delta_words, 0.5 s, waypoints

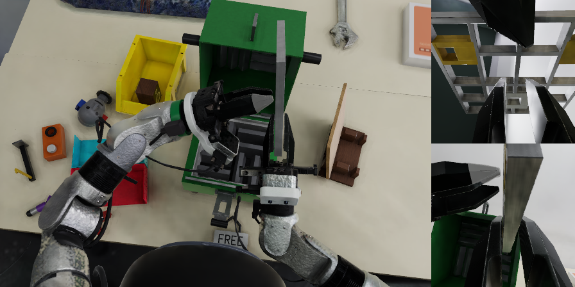R 92 439 225, -1 -53 85, 98 -15 -9, 10. L 67 405 246, 93 -38 4, 16 46 87, 14. Camera 683, 0 92 40, 100 0 0

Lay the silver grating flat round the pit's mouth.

R right 0 close 10 L right 12 up 2 tipleft 1 close 1
